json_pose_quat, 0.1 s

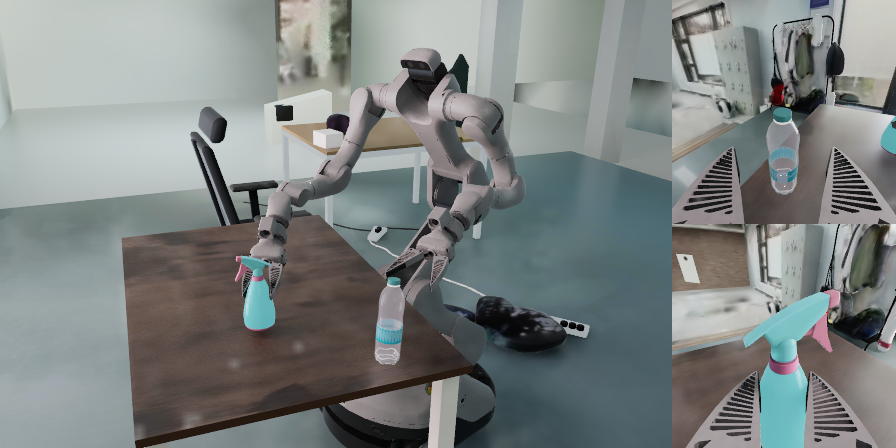R 735 98 120, 67 61 -43, 67 -74 1, 64. L 471 399 187, 93 19 -33, 19 -98 -3, 119. Base. Camera 1505 1319 838, -61 -71 -34, -76 65 0
{"right": {"position": [0.735, 0.098, 0.120], "rotation": [0.191, -0.787, -0.305, -0.501], "gripper": 0.064}, "left": {"position": [0.471, 0.399, 0.187], "rotation": [0.067, -0.811, -0.070, -0.577], "gripper": 0.119}, "base": [0.000, 0.000, 0.000]}

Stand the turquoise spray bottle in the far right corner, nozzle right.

{"right": {"position": [0.736, 0.075, 0.145], "rotation": [0.179, -0.792, -0.287, -0.509], "gripper": 0.054}, "left": {"position": [0.472, 0.399, 0.187], "rotation": [0.068, -0.812, -0.069, -0.576], "gripper": 0.120}}
